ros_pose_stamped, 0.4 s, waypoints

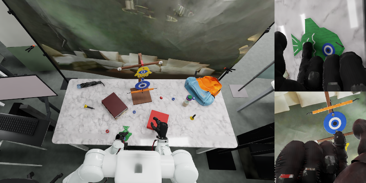R 323 -107 221, 61 73 -31, -76 43 -49, 23, tips -22 -149 180, -17 -171 174, -14 -128 91, -2 -131 77, 6 -133 70. L 262 109 38, 68 -69 -25, 8 41 -91, 36, tips -39 140 197, -20 176 195, -29 126 96, -17 127 82, -2 122 75. Camera -26 -5 1291, 49 2 -87, 1 -100 -1
right_pose: {position: {x: 0.3229, y: -0.1067, z: 0.2206}, orientation: {x: -0.527, y: 0.616, z: 0.098, w: 0.577}}
right_gripper: {position: 0.0229}
right_thumb: {thumb_x: -0.0218, thumb_y: -0.1490, thumb_z: 0.1805}
right_index: {index_x: -0.0169, index_y: -0.1707, index_z: 0.1742}
right_middle: {middle_x: -0.0136, middle_y: -0.1275, middle_z: 0.0908}
right_ring: {ring_x: -0.0021, ring_y: -0.1310, ring_z: 0.0769}
right_little: {little_x: 0.0061, little_y: -0.1326, little_z: 0.0704}
left_pose: {position: {x: 0.2617, y: 0.1089, z: 0.0377}, orientation: {x: -0.166, y: 0.773, z: -0.515, w: 0.330}}
left_gripper: {position: 0.0361}
left_thumb: {thumb_x: -0.0385, thumb_y: 0.1404, thumb_z: 0.1969}
left_index: {index_x: -0.0201, index_y: 0.1760, index_z: 0.1947}
left_middle: {middle_x: -0.0289, middle_y: 0.1261, middle_z: 0.0963}
left_ring: {ring_x: -0.0171, ring_y: 0.1268, ring_z: 0.0816}
left_little: {little_x: -0.0022, little_y: 0.1221, little_z: 0.0747}

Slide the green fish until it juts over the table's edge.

right_pose: {position: {x: 0.3228, y: -0.1065, z: 0.2207}, orientation: {x: -0.527, y: 0.616, z: 0.097, w: 0.577}}
right_gripper: {position: 0.0265}
right_thumb: {thumb_x: -0.0211, thumb_y: -0.1494, thumb_z: 0.1803}
right_index: {index_x: -0.0164, index_y: -0.1699, index_z: 0.1737}
right_ring: {ring_x: -0.0021, ring_y: -0.1310, ring_z: 0.0770}
left_pose: {position: {x: 0.2303, y: 0.1077, z: 0.0347}, orientation: {x: -0.167, y: 0.777, z: -0.515, w: 0.322}}
left_gripper: {position: 0.0396}
left_thumb: {thumb_x: -0.0384, thumb_y: 0.1404, thumb_z: 0.1970}
left_index: {index_x: -0.0200, index_y: 0.1759, index_z: 0.1946}
left_little: {little_x: -0.0021, little_y: 0.1221, little_z: 0.0748}
